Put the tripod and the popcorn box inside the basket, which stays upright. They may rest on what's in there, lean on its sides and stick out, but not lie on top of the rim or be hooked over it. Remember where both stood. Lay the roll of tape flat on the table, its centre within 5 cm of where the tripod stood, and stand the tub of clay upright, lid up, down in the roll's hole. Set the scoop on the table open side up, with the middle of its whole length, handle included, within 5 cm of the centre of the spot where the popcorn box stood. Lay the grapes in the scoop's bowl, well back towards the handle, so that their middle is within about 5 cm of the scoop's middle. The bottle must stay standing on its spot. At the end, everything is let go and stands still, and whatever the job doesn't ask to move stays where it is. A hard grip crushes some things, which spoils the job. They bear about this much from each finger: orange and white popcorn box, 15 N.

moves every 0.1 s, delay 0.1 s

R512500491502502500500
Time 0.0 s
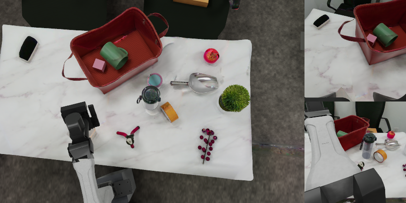C581 R429831287481569570597501525074

R524500483504505500500
R532502477505506500500
R536508472503506499500
R535514472502506499500
R531518473500505499500
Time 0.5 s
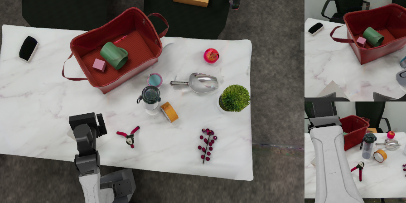C581 R440827280487561578599500516074

R530521472500505499500
R529522472501504499500
R528525472500504499500
R526526472501504499500
R525527472501505499500
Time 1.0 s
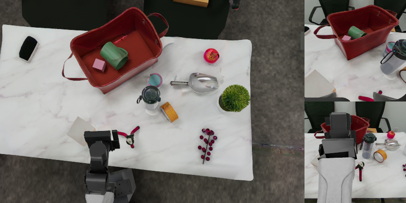C581 R454829269498555584600499504074

R522529473501504500500
R522530474501505499500
R519531475501505500500
R516530478500505500500
R510526484499502501500
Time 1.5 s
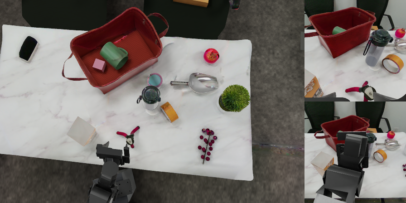C581 R466834258512547588599497488074

R506525487498501501500
R505526489497501502500
R504527489497501502500
R503524491497501502500
R501524492496500503500
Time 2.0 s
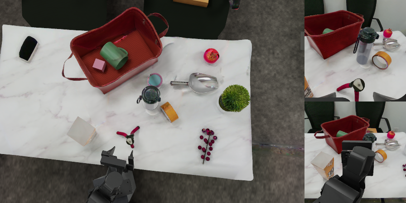C581 R472836253521541589598494479074

R500523493496500503500
R501523493496501504500
R501524493496501504500
R500524493496501504500
R498523495496499505500
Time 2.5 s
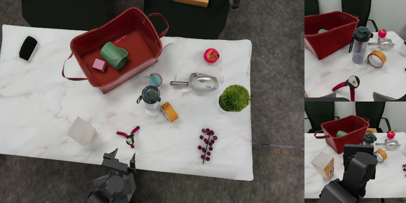C581 R474838251526539588596493475074

R496521497495498505500
R495521498495498506500
R494521499495498506500
R495521498495498506500
R495521498495498506500
